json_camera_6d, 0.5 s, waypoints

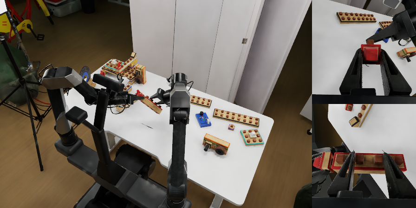R -3 -19 1299, -68 19 71, 68 53 51, 45. L -85 -37 1253, 83 -10 56, 56 16 -81, 31. Camera 1042, 0 -72 -69
{"right": {"position": [-0.003, -0.019, 1.299], "rotation": [0.273, -0.828, 0.489, 0.678, 0.527, 0.513], "gripper": 0.045}, "left": {"position": [-0.085, -0.037, 1.253], "rotation": [0.009, -0.982, -0.187, 0.564, 0.160, -0.810], "gripper": 0.031}}

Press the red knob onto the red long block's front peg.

{"right": {"position": [-0.004, -0.017, 1.301], "rotation": [0.270, -0.826, 0.495, 0.682, 0.527, 0.507], "gripper": 0.000}, "left": {"position": [-0.085, -0.042, 1.248], "rotation": [-0.013, -0.982, -0.187, 0.577, 0.145, -0.804], "gripper": 0.000}}
